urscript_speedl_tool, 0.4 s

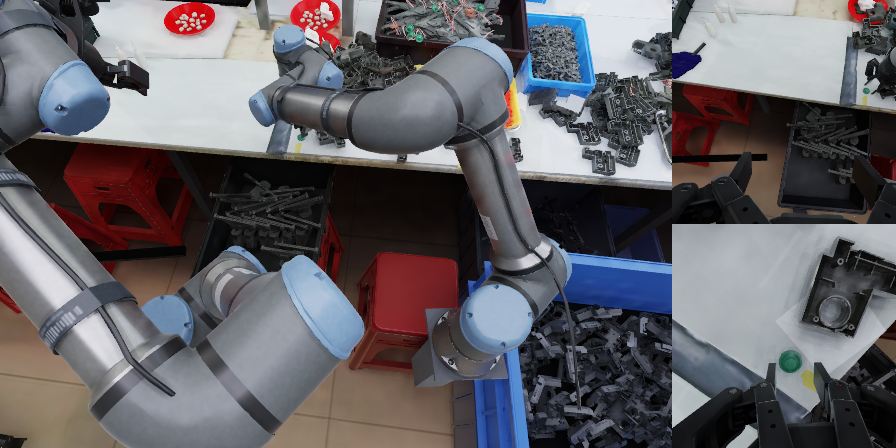R -117 903 818, 0 100 0, 54 0 -84, 36. L -396 504 551, -2 87 49, 100 1 2, 88. Camera 943, -1 88 48, 100 1 0

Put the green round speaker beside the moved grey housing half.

speedl(in_tool([0.000, -0.001, -0.090, 0.00, 0.00, 0.00]), a=5) # right
rq_move(149) # right
speedl(in_tool([0.000, 0.000, 0.000, 0.00, 0.00, 0.00]), a=5) # left
rq_move(0) # left
